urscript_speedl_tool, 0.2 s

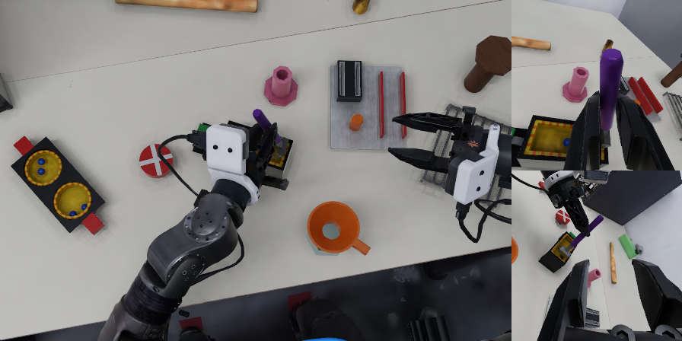R 173 734 248, -93 24 27, 2 -72 70, 33. L 15 821 288, 40 29 87, 89 -34 -30, 13. Camera 958, 0 96 27, 100 0 0

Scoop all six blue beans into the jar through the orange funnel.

speedl(in_tool([0.000, 0.000, 0.000, 0.00, 0.00, 0.00]), a=5) # right
rq_move(149) # right
speedl(in_tool([-0.035, -0.014, 0.010, 0.05, -0.01, 0.12]), a=5) # left
rq_move(255) # left
